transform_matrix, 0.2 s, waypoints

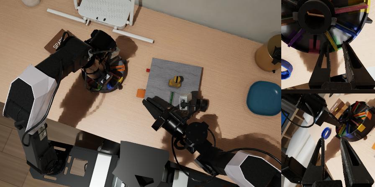R 244 29 182, 51 85 -10, 51 -39 -77, 22. L 312 210 93, 4 -6 -100, -46 -89 3, 20. Camera 99 21 929, 22 5 -98, 21 -98 0
right matrix: 0.694 0.508 0.510 0.244 -0.340 -0.393 0.854 0.029 0.635 -0.766 -0.099 0.182; gripper: 0.022
left matrix: 0.887 -0.460 0.038 0.312 -0.457 -0.887 -0.058 0.210 0.061 0.034 -0.998 0.093; gripper: 0.020

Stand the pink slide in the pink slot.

right matrix: 0.694 0.509 0.510 0.244 -0.340 -0.392 0.855 0.029 0.635 -0.766 -0.099 0.182
left matrix: 0.803 -0.595 0.036 0.314 -0.589 -0.802 -0.100 0.204 0.088 0.059 -0.994 0.097
